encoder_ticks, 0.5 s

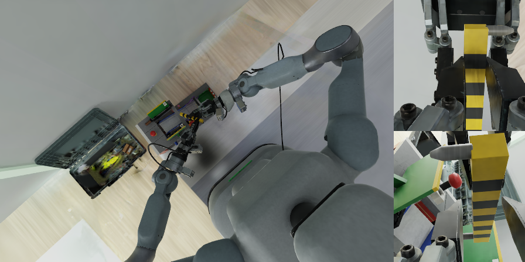R joints 5 39 -93 94 -17 27 35, 398 8 339, 26 96 -11, 45 -2 89, 30. L joints 29 -26 52 -109 24 -18 -13, 364 -3 355, 36 -91 -19, -46 1 -89, 14. Camera 294 68 1283, 4 -4 -100, -68 -74 0
2105,2492,988,3116,1854,2353,2445,30,2379,1751,2638,810,2320,1839,1897,14

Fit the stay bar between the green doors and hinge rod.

2104,2495,990,3113,1854,2355,2443,0,2379,1751,2638,810,2320,1839,1897,0
